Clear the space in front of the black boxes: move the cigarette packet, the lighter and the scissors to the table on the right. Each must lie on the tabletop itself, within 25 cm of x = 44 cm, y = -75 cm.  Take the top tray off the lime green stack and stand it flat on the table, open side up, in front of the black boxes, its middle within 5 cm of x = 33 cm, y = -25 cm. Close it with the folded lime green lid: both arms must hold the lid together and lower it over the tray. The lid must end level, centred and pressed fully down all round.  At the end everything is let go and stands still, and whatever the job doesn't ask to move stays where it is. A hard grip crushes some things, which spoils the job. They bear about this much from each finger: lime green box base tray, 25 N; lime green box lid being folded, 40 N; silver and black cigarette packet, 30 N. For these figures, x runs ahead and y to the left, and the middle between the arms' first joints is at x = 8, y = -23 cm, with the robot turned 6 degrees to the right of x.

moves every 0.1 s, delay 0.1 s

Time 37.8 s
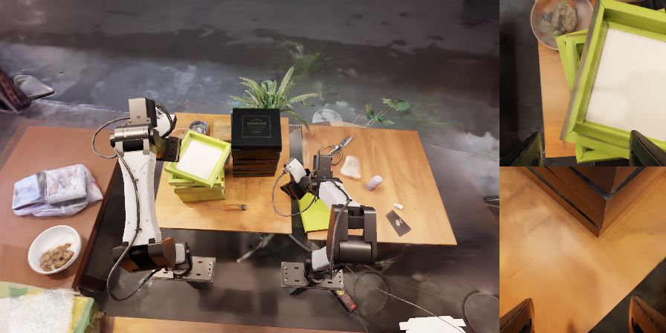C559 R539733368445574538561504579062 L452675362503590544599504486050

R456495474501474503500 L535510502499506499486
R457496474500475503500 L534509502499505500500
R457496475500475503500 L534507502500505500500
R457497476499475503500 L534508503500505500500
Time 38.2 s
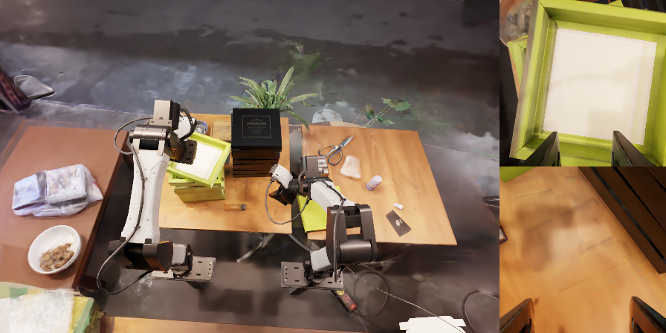C559 R526733361436573524538503592062 L465678362509591541597502475036

R457495478500475503500 L533510504499504500500
R460494480500476503500 L532510505499504500500
R471493484500483502500 L522509506
R475493485499485502500 L518509505499501500500
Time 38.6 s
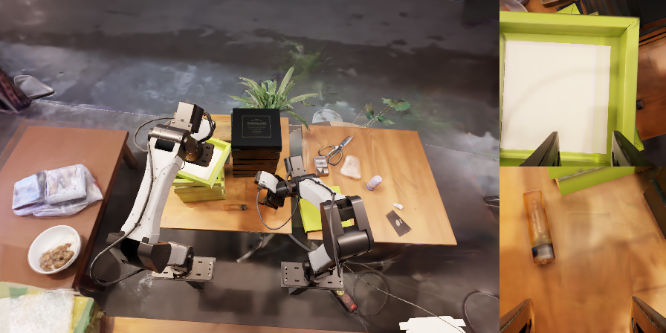C559 R514734355431572509516503599062 L477681362513591539594501467036

R478494486499487502500 L515508505499501500500
R477494487498487502500 L517507504
R480495487498488502500 L515508504499501501500
R485494490498491502500 L511507504
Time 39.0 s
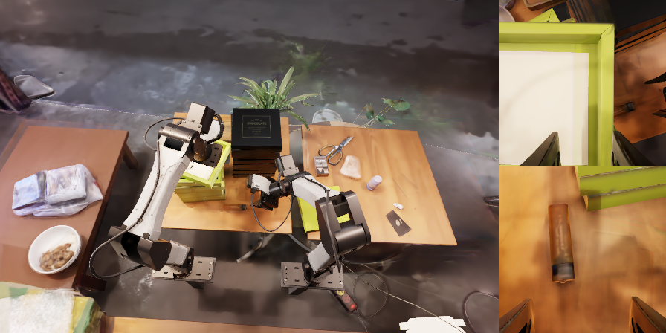C559 R509734352431572501504503600062 L482682362514591538593501464036

R488494491498492502500 L508506503499500501500
R488494491498493502500 L507506503
R487494491498493501500 L508506503499501501500
R487494491498493501500 L509506503
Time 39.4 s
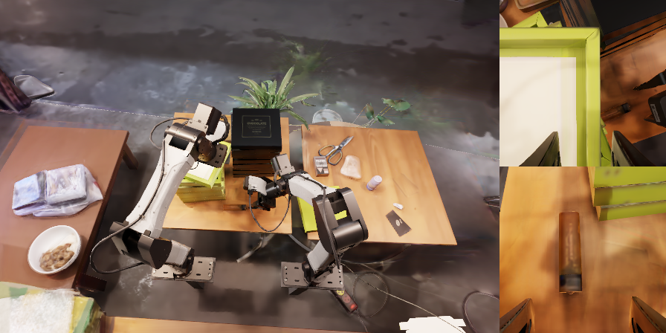C559 R506734350430572497498503600062 L484683363515592537593501462036

R488494491498494501500 L509506503499501501500
R490494492498495501500 L508505503
R492494493497496501500 L505504503
R494494494497497501500 L502503502
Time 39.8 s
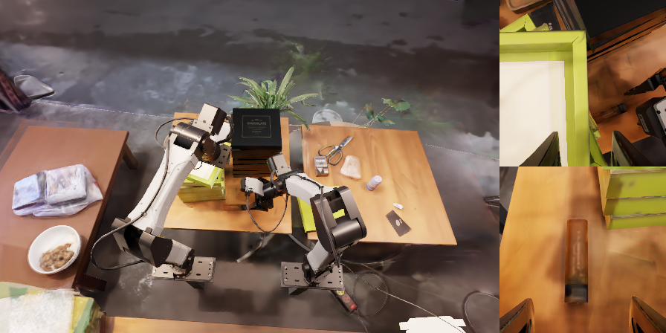C559 R504734349431572494494502600062 L487684363515592536592501461036

R495494495497498502500 L500502502
R495494494497498502500 L500502502
R496494494497498501500 L500502502
R496495496 L501502501
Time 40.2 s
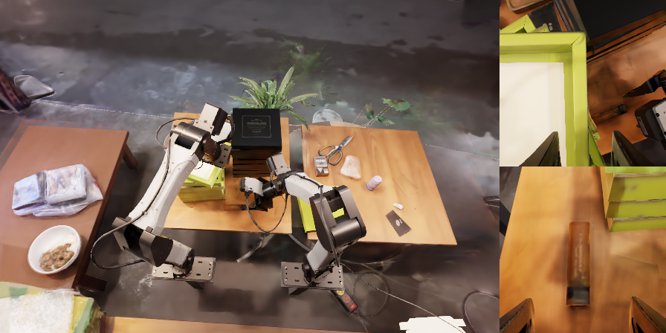C559 R504734349430571493493504600062 L487684363514592537592501461036

R497496497
R499498498
hold
hold
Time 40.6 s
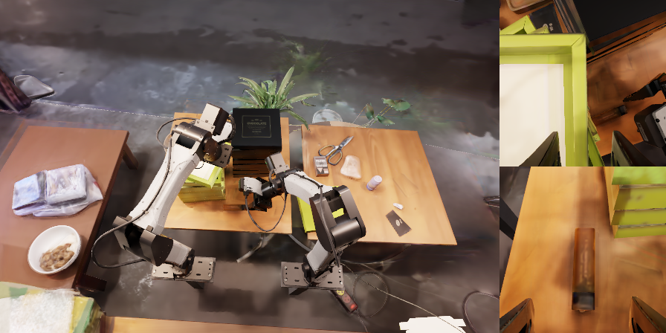C559 R503733348430571491492505600062 L487684363514592537592501462036

hold
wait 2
R497508501501501500500
R494516501501502501500
R491526500501504500500 L502508498
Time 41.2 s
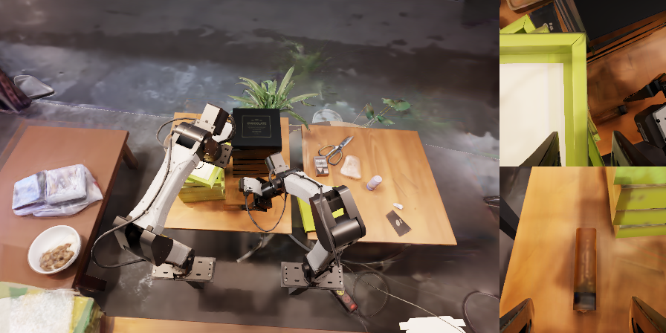C559 R502733348429570491491504600062 L487684363514592537592501462036

R491535499500506500500 L504517497
R493535501500506499500 L505522496
R495531506502506499500 L504518498502501499500
R498525509503505499500 L503510501505500498500
